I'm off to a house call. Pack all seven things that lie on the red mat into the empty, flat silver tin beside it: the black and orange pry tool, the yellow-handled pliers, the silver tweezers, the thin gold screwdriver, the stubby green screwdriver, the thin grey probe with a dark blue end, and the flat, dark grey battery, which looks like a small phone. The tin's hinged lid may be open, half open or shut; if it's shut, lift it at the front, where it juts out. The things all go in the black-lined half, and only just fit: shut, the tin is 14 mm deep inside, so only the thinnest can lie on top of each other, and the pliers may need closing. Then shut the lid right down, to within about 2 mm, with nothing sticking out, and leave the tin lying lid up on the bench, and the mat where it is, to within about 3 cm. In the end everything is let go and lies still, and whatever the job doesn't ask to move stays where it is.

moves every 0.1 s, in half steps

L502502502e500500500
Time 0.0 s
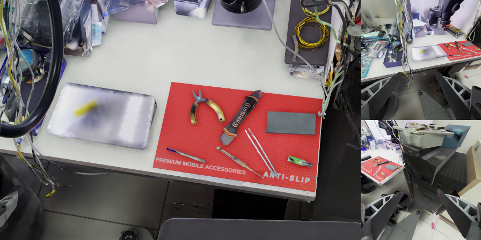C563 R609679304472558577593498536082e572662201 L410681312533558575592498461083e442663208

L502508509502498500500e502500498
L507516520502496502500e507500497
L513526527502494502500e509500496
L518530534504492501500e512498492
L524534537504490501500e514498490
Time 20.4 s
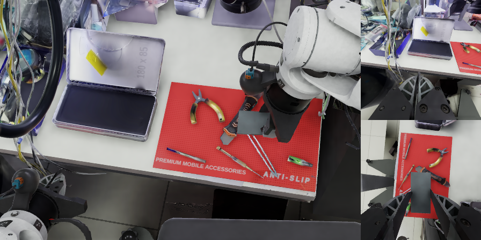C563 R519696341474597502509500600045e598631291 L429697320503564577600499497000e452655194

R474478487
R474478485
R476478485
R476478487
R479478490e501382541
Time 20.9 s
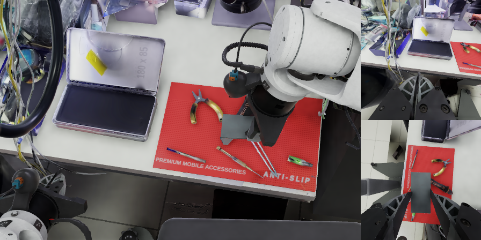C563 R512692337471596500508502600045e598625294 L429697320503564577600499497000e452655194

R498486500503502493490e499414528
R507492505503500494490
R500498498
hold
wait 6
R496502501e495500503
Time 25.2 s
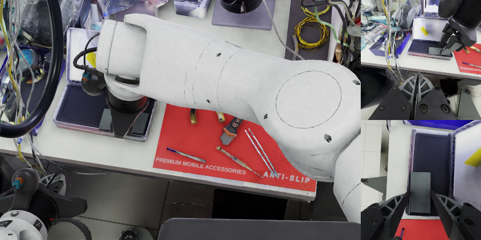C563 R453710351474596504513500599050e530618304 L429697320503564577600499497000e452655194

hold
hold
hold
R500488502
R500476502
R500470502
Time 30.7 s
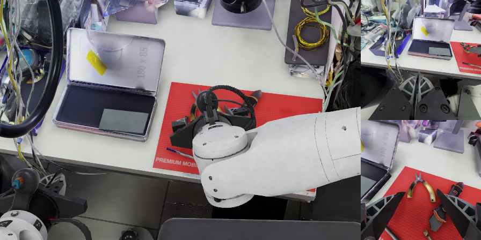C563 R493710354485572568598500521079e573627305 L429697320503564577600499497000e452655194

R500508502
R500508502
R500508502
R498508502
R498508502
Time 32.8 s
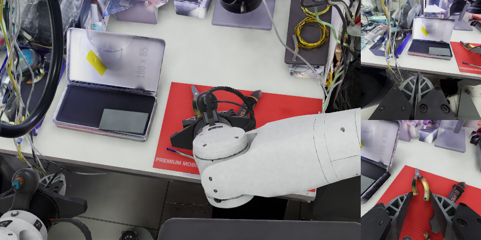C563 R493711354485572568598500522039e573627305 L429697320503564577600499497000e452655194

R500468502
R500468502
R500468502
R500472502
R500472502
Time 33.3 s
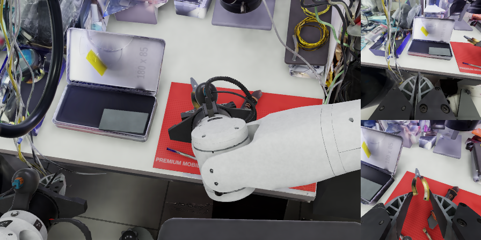C563 R493703354485572568598500522039e575624306 L429697320503564577600499497000e452655194

R500470500
R500468502
R498468502
R500468502
R500468500
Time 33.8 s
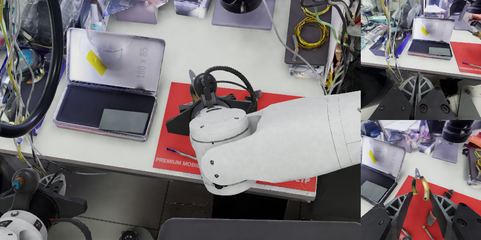C563 R493696354485572568598500522039e576620306 L429697320503564577600499497000e452655194

R500474500
R498486502
R500494502
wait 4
R496500501e498500502
R484500507502496502490e494500501
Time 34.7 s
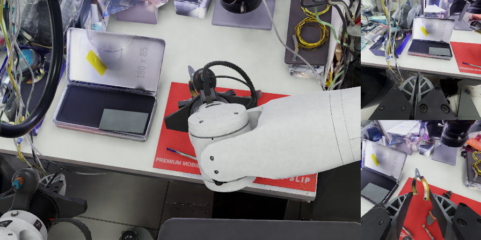C563 R492694355484572568597500522039e576619307 L429697320503564577600499497000e452655194

R468502516505490505490e489500504
R454502526507484505490e483502505
R441502532507480505490e477502506
R431502534509476508490e470502507
R421504532511472508490e466504506
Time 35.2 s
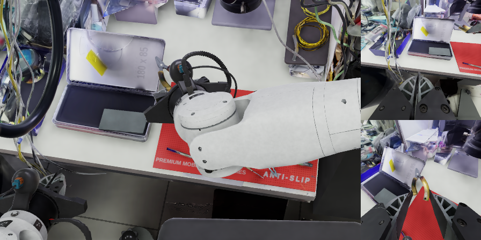C563 R477693362467565568592505540039e571619308 L429697320503564577600499497000e452655194

R417506529511468506490e464504506
R414506525509466506490e460504505
R415508519509464504490e458502504
R417510511510460502490e457502504
R422514504506458499490e455502502
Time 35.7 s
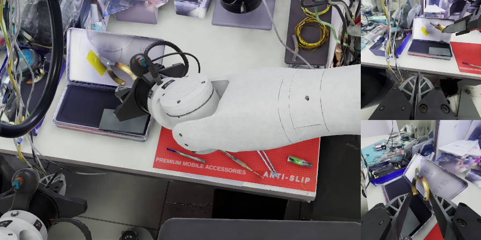C563 R454695365442558557572504570039e560620309 L429697320503564577600499497000e452655194

R429514499505460497490e455502500
R436516494505460497490e453502499
R444520485503460494490e454502497
R456522484502462490490e456502496
R465520481500464490490e456502494
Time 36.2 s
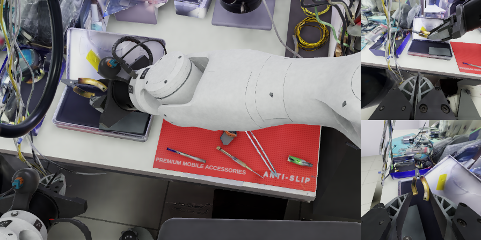C563 R439699361427561533541500591039e549620309 L429697320503564577600499497000e452655194

R475520481500466488490e458502494
R483520481498470487490e463502493
R490518480496474487490e465502493
R495516483498478487490e469500492
R499512486498482489490e475500493
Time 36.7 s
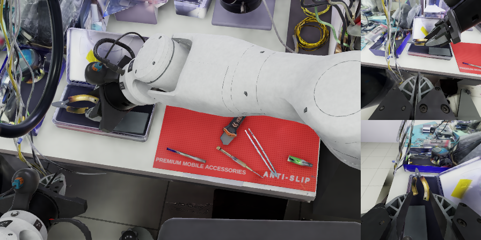C563 R435703356429569513516499599039e540620307 L429697320503564577600499497000e452655194

R500510488498486491490e479500494
R501506492497490493490e485500495
R501506494499494496490e491500496
R500504498e496502499
R499502496
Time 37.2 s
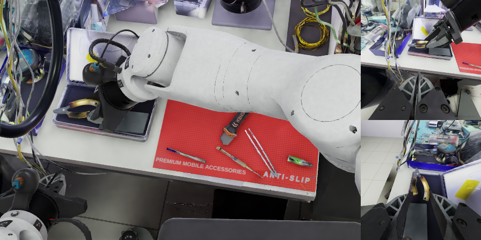C563 R436704354431572508510500599039e537620306 L429697320503564577600499497000e452655194

R499502496
R499502496
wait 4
R498512500e493510495
R498534500e482526486
R498540498e478528486
R500524498e489516492
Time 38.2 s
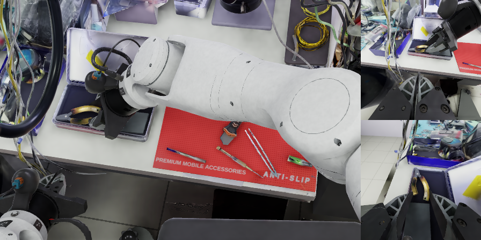C563 R435709354431572507510500599039e535623304 L429697320503564577600499497000e452655194

R500504502
hold
hold
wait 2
R500500500500500500514
R500500500500500500505
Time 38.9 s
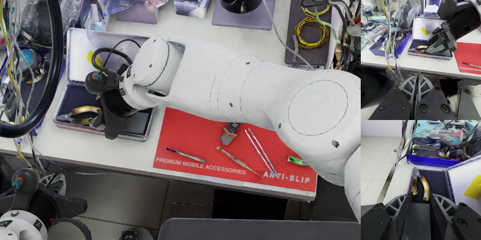C563 R435710354431572507510500599043e535624304 L429697320503564577600499497000e452655194

hold
hold
hold
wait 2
R500488500
R500476500
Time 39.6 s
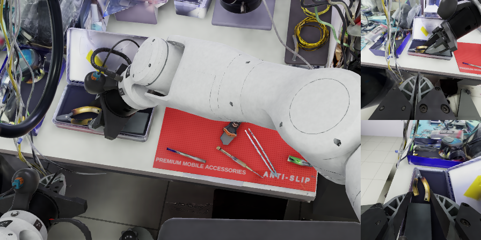C563 R435708353431572507510500600044e535623305 L429697320503564577600499497000e452655194

R501468504
R501468504
R500474502
R500486502
R502496502
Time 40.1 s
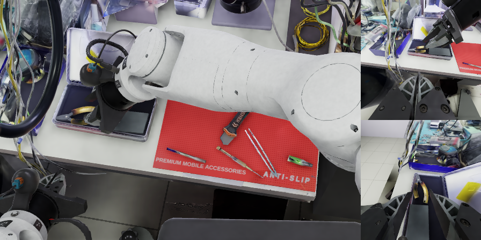C563 R435703354431572507510500600044e538619307 L429697320503564577600499497000e452655194

R502498502
hold
Re504498501
R504498501502502502500e509494504
R507496495505502505500e517486507
R512498490507500505500e524480511
R519500487505502505500e528476511
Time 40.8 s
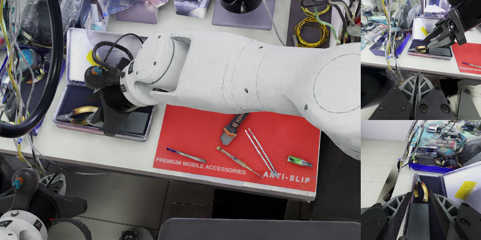C563 R436702353429569510511497599044e541617308 L429697320503564577600499497000e452655194

R529500485505508507500e536470513
R544502482503512507500e543464512
R559508476501514504500e547460511
R575510477499520504500e549456509
R594514477495528503500e552454506
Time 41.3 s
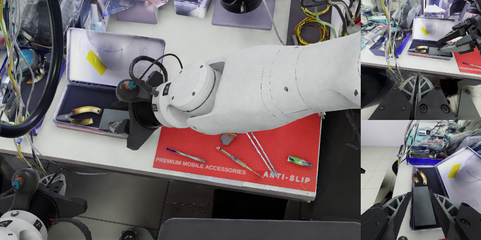C563 R451702350427564524529497596044e553606311 L429697320503564577600499497000e452655194

R612516476492534500500e553452502
R627518475491538496500e553450500
R639518473491542494500e552452495
R648516469489546494500e550454491
R652514461488546490500e549456489
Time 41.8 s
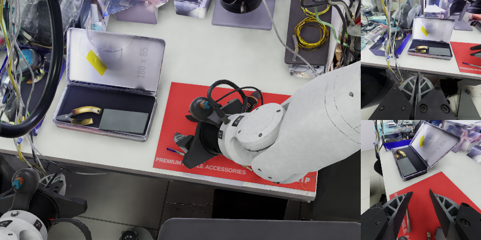C563 R485706344443569545564502577044e566595310 L429697320503564577600499497000e452655194

R647510456488544488500e545460488
R637506454488542490500e539464487
R623504454490538490500e533470486
R602502456492532488500e527476489
R574500463492522490500e520482492
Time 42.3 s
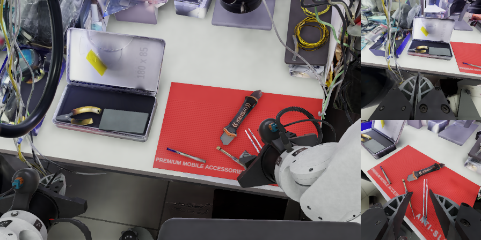C563 R517708334468578554586500550044e575587307 L429697320503564577600499497000e452655194

R543498477495512495500e513488494
R518498493500506500500e505496497
R504500499
hold
hold
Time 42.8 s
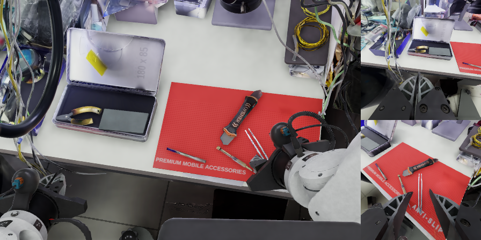C563 R520707332471578555588500547044e576586306 L429697320503564577600499497000e452655194

hold
R498514502e495512505
R495538505e486532512
R493542507e484538511
R495524503e493522507
R498506502
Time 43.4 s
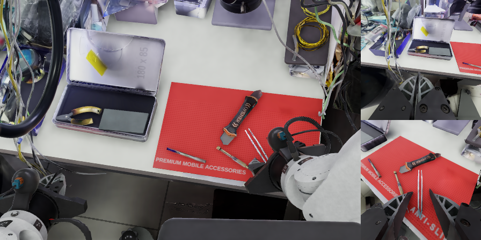C563 R520713333471579555589500546044e574591308 L429697320503564577600499497000e452655194

hold
hold
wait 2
R498500500500500500460
R498500500500500500460
R500502500500500498471
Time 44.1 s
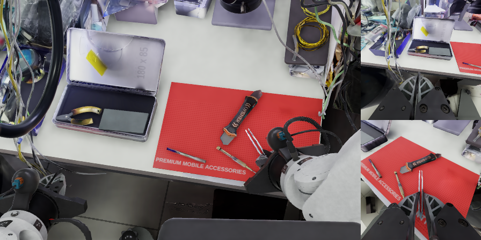C563 R520713333471578555588500547009e574591308 L429697320503564577600499497000e452655194

R500500500500500498490
R500500500498500500493
R500500500498500500493
R500500500500500500493
R500488500
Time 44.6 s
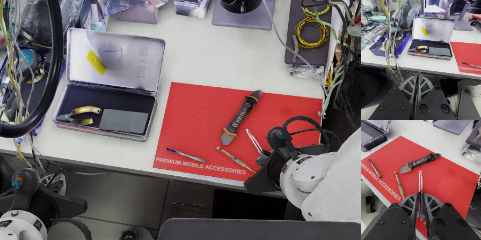C563 R519713333471579555588500547008e574591308 L429697320503564577600499497000e452655194

R500476500
R500468500
R500468502
R500468502
R502474502
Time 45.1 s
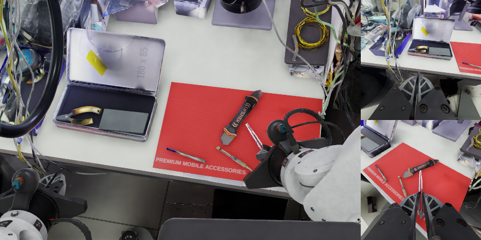C563 R519707333471579555588500547008e576586306 L429697320503564577600499497000e452655194

R500486500
R500494500
hold
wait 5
R493500503500498500493e500502500
R473500515503490505493e493506503
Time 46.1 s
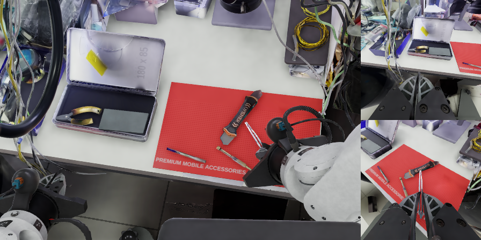C563 R518705334470578554588500548008e576584306 L429697320503564577600499497000e452655194

R445500531506480509493e486512508
R420500538508470510493e478516510
R398498544508462510493e471522513
R384496545510456512493e467528514
R376494544512452512493e461532513
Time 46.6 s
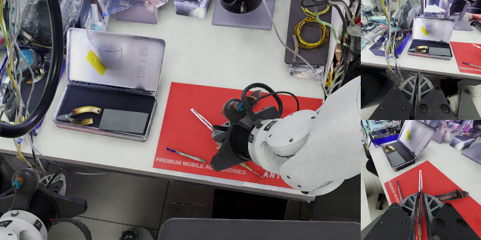C563 R497704342449572547570503571008e571588308 L429697320503564577600499497000e452655194

R373496535511450508493e457536512
R376494530509448506493e455538512
R385494525509448504493e453540510
R400498524508452500493e452542507
R413500520507456495493e451542503
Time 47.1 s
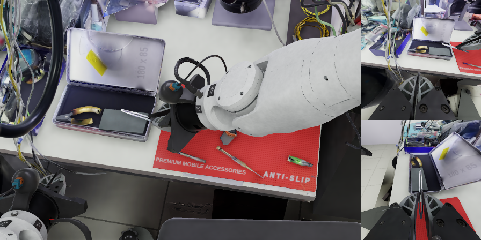C563 R465703348429567519525499597008e558599311 L429697320503564577600499497000e452655194

R427500519505460493493e453542501
R442502518504466491493e454540497
R456502516502472488493e456538496
R471502515498478487493e460534495
R481502517498484489493e465532493
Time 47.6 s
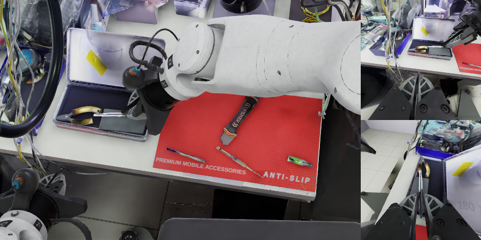C563 R454704352433575500497497600008e547607310 L429697320503564577600499497000e452655194

R487502516498488489493e469528492
R492502511498492491493e473522493
R495502507497496493493e481516494
R499504504e489510496
Re494504499
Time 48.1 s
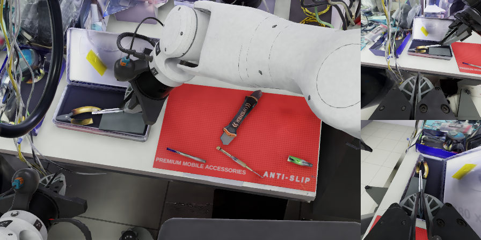C563 R453704354438578495492500600008e542612309 L429697320503564577600499497000e452655194

hold
R499502496
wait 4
R500508500e494508497
R500526500e487524493
R500532500e487528492
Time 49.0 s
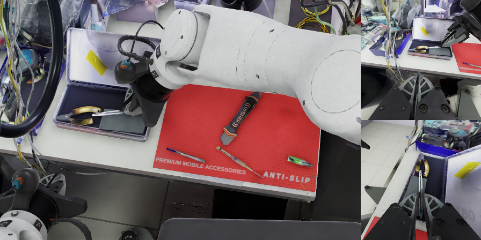C563 R452707354438578495492500600008e541614308 L429697320503564577600499497000e452655194

R502520498e491518494
R502506500
hold
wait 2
R500500502500500498514
R500500502500500498507
